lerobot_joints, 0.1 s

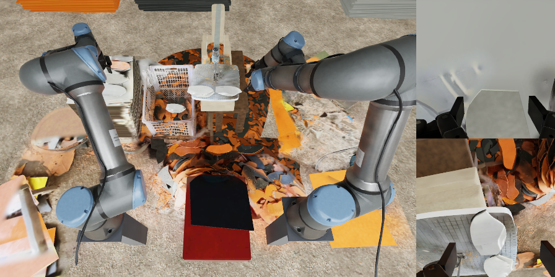R joints -71 -117 -107 -30 116 121, 604 -195 79, 8 49 -87, -99 17 0, 87. L joints -68 -148 -62 -60 90 -51, 791 561 -58, 0 0 -100, 95 -31 0, 72. Camera -171 -28 936, 49 1 -87, 0 -100 -2
{"right_j1.pos": -71.4, "right_j2.pos": -116.6, "right_j3.pos": -107.4, "right_j4.pos": -30.5, "right_j5.pos": 115.8, "right_j6.pos": 121.3, "right_grip.pos": 100, "left_j1.pos": -68.1, "left_j2.pos": -147.7, "left_j3.pos": -61.9, "left_j4.pos": -60.4, "left_j5.pos": 90.4, "left_j6.pos": -51.1, "left_grip.pos": 82}

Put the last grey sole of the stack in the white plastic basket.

{"right_j1.pos": -71.4, "right_j2.pos": -116.6, "right_j3.pos": -107.4, "right_j4.pos": -30.5, "right_j5.pos": 115.8, "right_j6.pos": 121.3, "right_grip.pos": 100, "left_j1.pos": -68.1, "left_j2.pos": -147.7, "left_j3.pos": -61.9, "left_j4.pos": -60.5, "left_j5.pos": 90.4, "left_j6.pos": -51.1, "left_grip.pos": 77}
